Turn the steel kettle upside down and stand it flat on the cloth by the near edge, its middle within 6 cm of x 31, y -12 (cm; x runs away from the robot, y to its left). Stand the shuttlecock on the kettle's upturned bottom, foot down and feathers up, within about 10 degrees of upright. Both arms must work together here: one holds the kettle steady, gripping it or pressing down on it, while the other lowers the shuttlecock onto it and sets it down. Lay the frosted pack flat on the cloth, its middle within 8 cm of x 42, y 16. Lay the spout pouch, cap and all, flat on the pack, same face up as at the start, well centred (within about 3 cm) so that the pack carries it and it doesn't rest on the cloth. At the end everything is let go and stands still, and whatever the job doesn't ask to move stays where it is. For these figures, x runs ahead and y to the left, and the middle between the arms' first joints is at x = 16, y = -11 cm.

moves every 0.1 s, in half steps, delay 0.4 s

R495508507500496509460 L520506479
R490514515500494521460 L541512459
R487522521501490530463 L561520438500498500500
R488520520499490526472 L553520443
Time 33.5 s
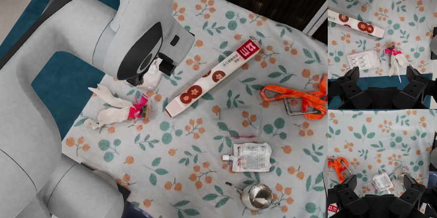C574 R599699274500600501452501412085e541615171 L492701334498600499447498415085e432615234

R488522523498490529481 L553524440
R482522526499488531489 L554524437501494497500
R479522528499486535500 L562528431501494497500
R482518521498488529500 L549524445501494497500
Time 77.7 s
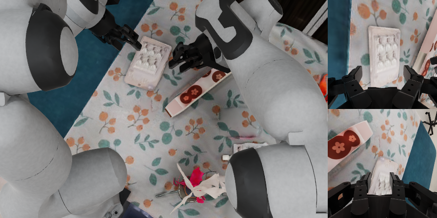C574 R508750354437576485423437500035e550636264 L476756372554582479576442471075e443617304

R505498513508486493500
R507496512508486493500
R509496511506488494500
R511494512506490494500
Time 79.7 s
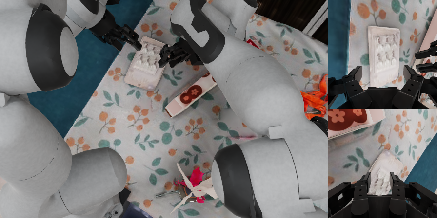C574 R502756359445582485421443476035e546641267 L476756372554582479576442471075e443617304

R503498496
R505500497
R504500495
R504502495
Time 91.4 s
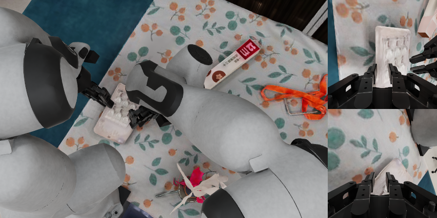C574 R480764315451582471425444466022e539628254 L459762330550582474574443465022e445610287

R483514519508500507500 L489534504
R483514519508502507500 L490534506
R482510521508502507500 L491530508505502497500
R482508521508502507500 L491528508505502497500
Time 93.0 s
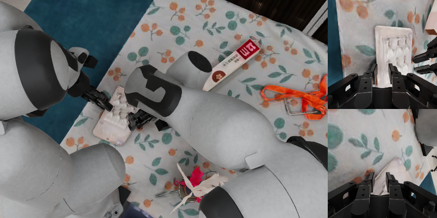C574 R479767314449582474426443464022e538630255 L457768330551582474573443463022e442612293

R493504513 L505498502
R493504513 L505498502
R493504513 L505498502
R493504513 L505498502
R493504513 L505498502
R500506509 L497498504
R507508505 L491498508
R514508504 L485498511
R518506499 L479498512
R520506495 L479498512
R521504493 L477496513
R527472494 L467470528
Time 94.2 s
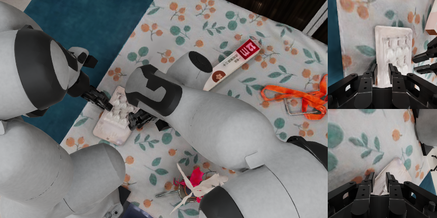C574 R479767315449582474426443464022e539630255 L457768330551582474573443463022e441612293

R530438497 L458442544
R543402503503492501500 L445418561
R556376505507486501500 L437402568
R576386501513478502500 L426400569501496506500
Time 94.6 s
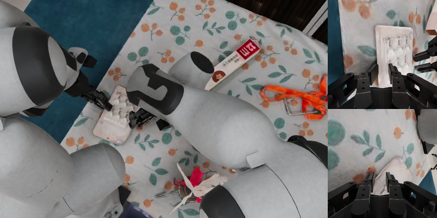C574 R479767316448582476426443464022e539629255 L456769330552581474572442463022e441613294

R591410490519472501500 L422406565499496507500
R593442478516472500500 L425420554498496508500
R603464463518470499500 L421432551498496508500
R609474453518468499500 L417438552498498508500
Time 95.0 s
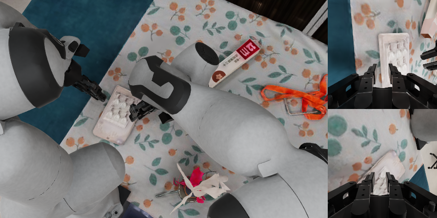C574 R480756320447582479429443459022e542625251 L452762337554580473570440462022e440612292

R614476450518468499500 L414442551496498509500
R619476442517470497500 L410446553495498507500
R621476439517470497500 L411450554495496507500
R623478433517470497500 L410452555495496507500
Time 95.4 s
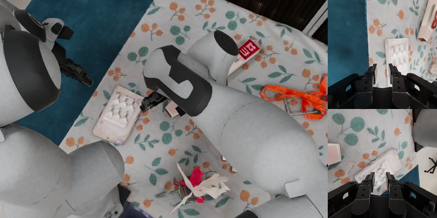C574 R489746323447583483436447444022e546620245 L443753345554580475570441461022e439611290

R599482435512476498500 L428460543495496507500
R597486432511476499500 L428458543494498506500
R599490428512474498500 L426454544492498507500
R607492426513472499500 L417450549493498508500
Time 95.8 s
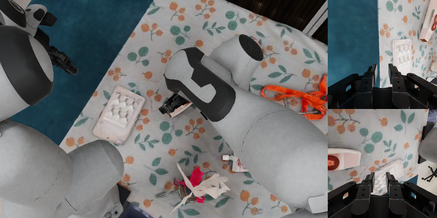C574 R503744321448584487445455430022e550616240 L433747352553581475571441460022e437612291

R592494432510478497500 L427454541495498507500
R593496429511478499500 L423452543495496507500
R593500425512476498500 L421450542495496507500
R599504419515472498500 L414446546493498508500
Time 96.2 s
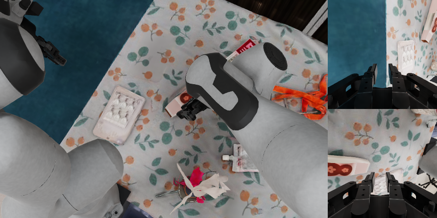C574 R515743318449585489453462421022e554613234 L425744358554581475570441461022e433614294

R585502427510478497500 L426452539494498510500
R586508424512476498500 L444460527494498510500
R585512422516474496500 L464468513493498508500
R589518418519470496500 L475470505493496508500
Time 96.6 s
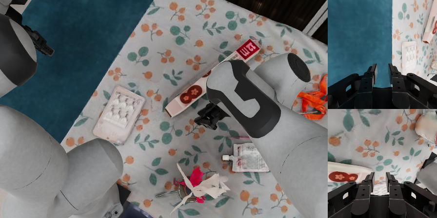C574 R526743313449586492461469413022e556611229 L417741364554580475570441461022e429616297

R587528414520470495500 L478468501493496508500
R579532416520470495500 L478466501494496510500
R566532422519472496500 L478466501496496509500
R545524433512478498500 L480468502498498508500
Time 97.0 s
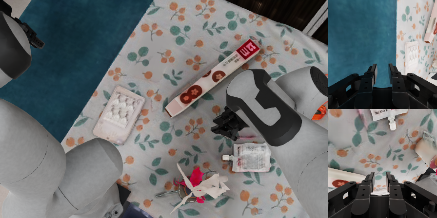C574 R537745308450586494472477407022e559610225 L411739368554580475570441460022e427618300

R529522442512482500500 L487474498498498505500
R517520449512484500500 L495482496
R514520451512486500500 L502492495
R513518454509488500500 L504500495
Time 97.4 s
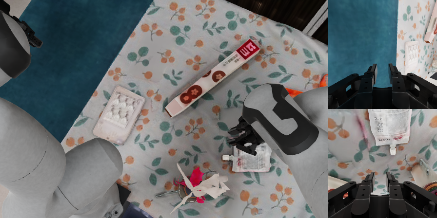C574 R548750301452588497485488402022e560609223 L410738369553581474571441462022e427619300

R511518455507490501500 L504504495
R510516457504490500500 L504506495
R510516460504490500500 L504506495
R511518462504490500500 L503504498
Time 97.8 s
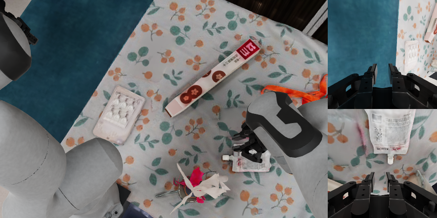C574 R550753297453588499493495400022e561609223 L408735369551582474573442463022e427618299

R510514465503494501500 L502504499
R506512467
R506510469
R507508471
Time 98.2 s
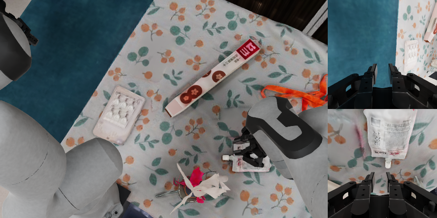C574 R551755295453589500498499400022e561609223 L408735368552581474573442463022e427618299

R505508472
R505506472
R505506476
R505502484
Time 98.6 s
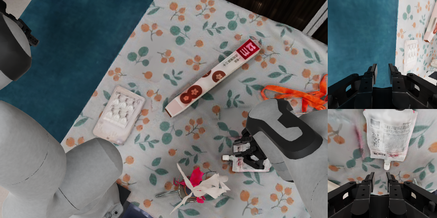C574 R551756294454589501500501400022e561609223 L408735368552581473573442463022e427618299

R502498492
R501494497
R500494500
R500494500
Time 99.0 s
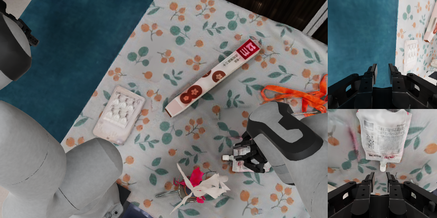C574 R552757292453588500500500400022e561609223 L408735368552581473573442463022e427618299

R500494500
R499496498
hold
hold
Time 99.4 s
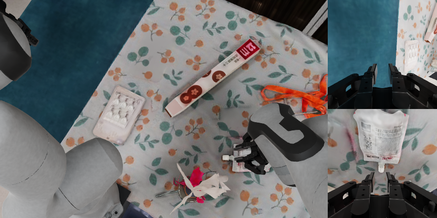C574 R552757291453588500500500400022e561609223 L408735368551582474573442463022e427618299

hold
hold
hold
R488520500498498501516
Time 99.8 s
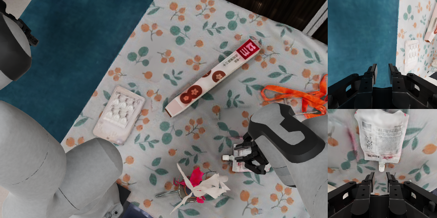C574 R552757291453588500500500400022e561609222 L408736368551582474573442463022e427618299

R480536497498498501516
R473548497498498501513
R471554498498498501505
R475554500
R480550505
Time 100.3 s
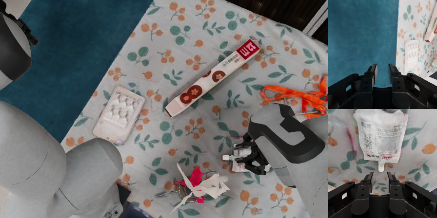C574 R552757291453588500500500400029e561609222 L408735368551582474573442463022e427618299

R484544509
R487540514
R486536517
R487536519
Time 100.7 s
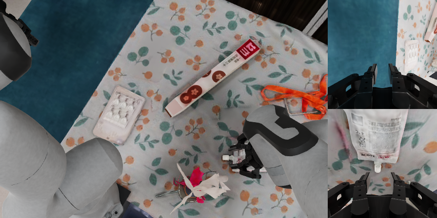C574 R548761289451587499501499400038e560610226 L408735368551582474573442463022e427618299

R486536520
R489530518
R491526517
R494522517
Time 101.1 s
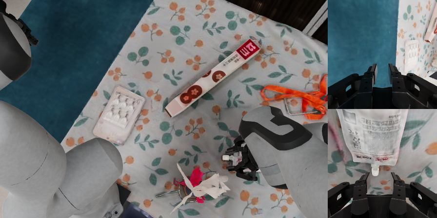C574 R547765288451587499501499400038e560611230 L408735368551582474573442463022e427618299

R494518517
R494518517
R494518517
R494516515
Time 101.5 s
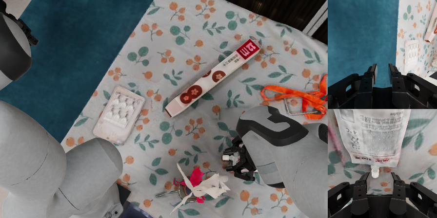C574 R546767288451587499501499400038e560612232 L408735368551582474573442463022e427618299

R496514509
R500508504
R501504502
hold
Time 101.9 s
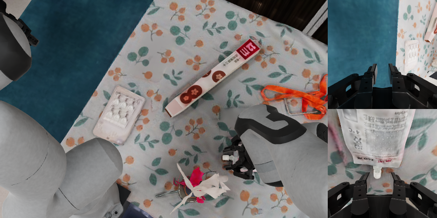C574 R546768289452588499501500400038e559613233 L408735368551582474573442463022e427618299

R502496499
R502496499
R502496499
R502496499
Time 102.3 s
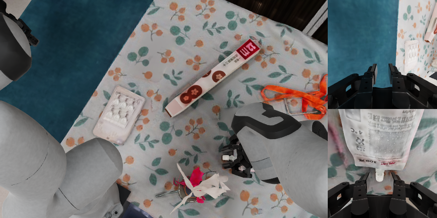C574 R545769290453588499501499400038e559614236 L408735368552582474573442463022e427618299

R502496499
R502496499
R502496499
R502496499
R502496499502500499462
R502494499502500499462
R501496497500500500466
R500496496500500500474
R500498496500500500483
R500498496500500500486
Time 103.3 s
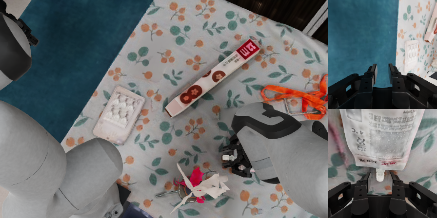C574 R545769290453588499501500400030e559614236 L408735368552582474573442463022e427618299

R500450496500498500486
R498404497500496500486
R483378510501482497490
R463366521502470495490
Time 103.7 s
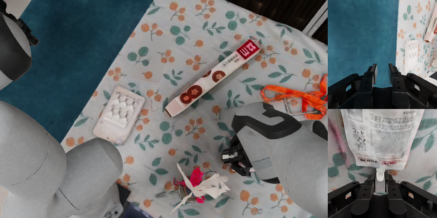C574 R545769291453588500501500400014e559614235 L408735368552582474573442463022e427618299

R440392524502464495490
R422422525499464494490
R410450528496466493490
R431474520494476494490
